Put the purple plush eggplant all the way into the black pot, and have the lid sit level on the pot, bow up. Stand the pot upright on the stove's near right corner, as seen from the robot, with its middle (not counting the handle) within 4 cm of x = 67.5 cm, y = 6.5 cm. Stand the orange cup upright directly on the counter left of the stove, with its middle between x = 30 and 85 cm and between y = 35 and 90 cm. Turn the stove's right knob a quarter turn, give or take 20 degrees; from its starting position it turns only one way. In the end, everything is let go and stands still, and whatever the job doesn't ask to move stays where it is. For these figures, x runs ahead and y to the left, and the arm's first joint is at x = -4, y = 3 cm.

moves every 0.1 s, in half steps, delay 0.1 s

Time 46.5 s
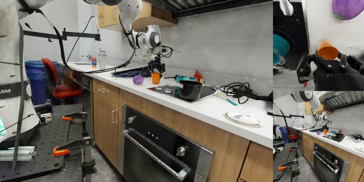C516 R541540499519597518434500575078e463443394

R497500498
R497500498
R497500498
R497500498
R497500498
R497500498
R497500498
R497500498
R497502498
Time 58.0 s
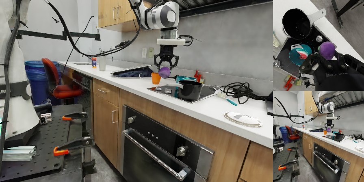C516 R547524440501600501403501522060e461417366

R598458404500558504490
R598462408500558504490
R589472420499552506490
R582484432499546506490
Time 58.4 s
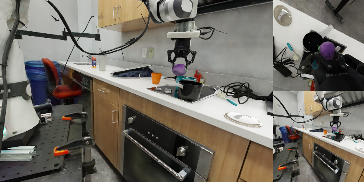C516 R561517423502600500414502550060e463417362

R565508459501534507490
R551528478502524505490
R532534500502514505490
R519530511502508505490
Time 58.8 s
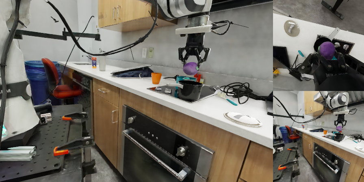C516 R569517414502600500422502563060e465419360

R513520517502504505490
R511512518
R511510518
R509510517
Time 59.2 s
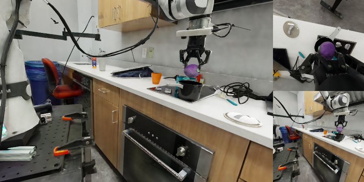C516 R569518415501600500423501564060e466421360

R509510517
R508506514
R506500510
R504496505
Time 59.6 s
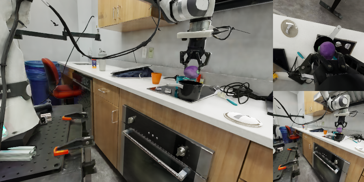C516 R570520416499600500423499564060e468423361

R502494501
R498494499
R497496498
R497500498
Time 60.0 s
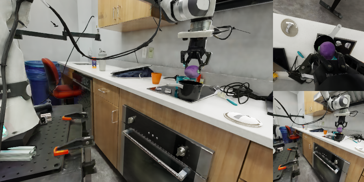C516 R571519417499600500423499564060e469423361

R495500497
R495500497
R495500497
R495500497
R495500497
R495500497
R495500497
R497500498
R497498498
R499496497
R499496497
R499496497
hold
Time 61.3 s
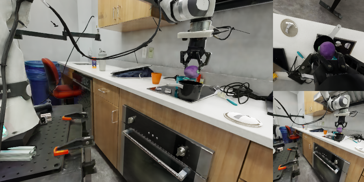C516 R570519417499600500423499564060e468423361

hold
hold
hold
hold
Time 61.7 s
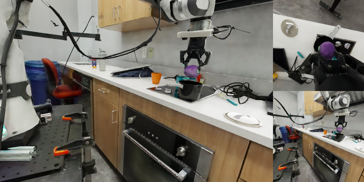C516 R570519416499600500423499564060e468423361

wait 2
R500522496
R499546490
R499568490
R501584494
R505588498
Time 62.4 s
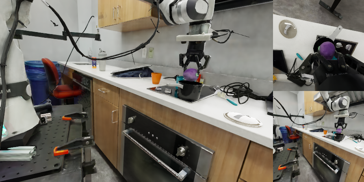C516 R569526415499600501424499564060e469423361

R511588501
R513576501
R516562500
R516550500
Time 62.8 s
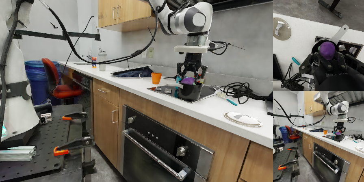C516 R568536415498600502424497565060e471426361

R516544500496498495490
R516532500496498495490
R517524498496498495490
R517518498496498495490
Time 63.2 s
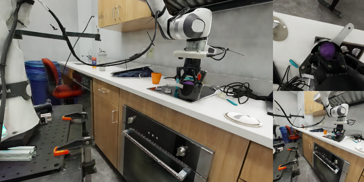C516 R568540415498600502424497565060e472427361

R517514498496498495490
R517514498496498495490
R517514498495498497490
R514512499495498497490
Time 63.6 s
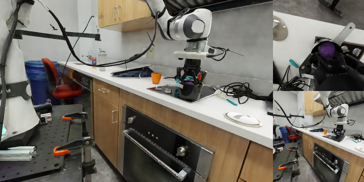C516 R568541415499600502423498564060e472428361

R512510502
R513504505
R510500506
R507498504
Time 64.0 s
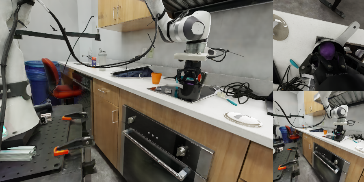C516 R570542415500600500423500564060e473429362

hold
hold
R498498496
R495498497
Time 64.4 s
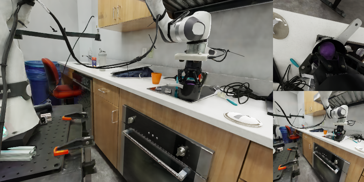C516 R571542415500600500423500564060e473430362

R495498497
R493498496
R495498497
R495498497
R497498498
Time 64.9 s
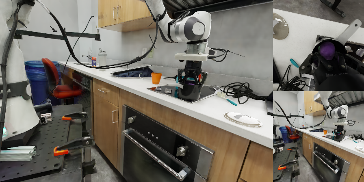C516 R570542415500600500423500564060e473430362

hold
hold
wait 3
R498496499500500500514
R498496499500500500512
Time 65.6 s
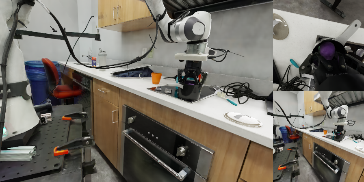C516 R570542415500600500423500564060e473430362

R498494499500500500512
R498494499500500500506
R498466499
R498436499
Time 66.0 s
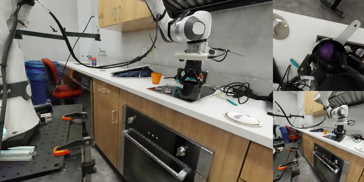C516 R570541415500600500423500564072e472429362

R503394490500504500500
R506364481500506500500
R525386443503520499500
R542420406504532500500
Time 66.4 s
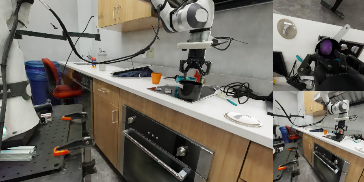C516 R572525412501600498425502566072e470425360

R557478378506540501500
R565522365505544503500
R569550369507546504500
R573562378508546502500
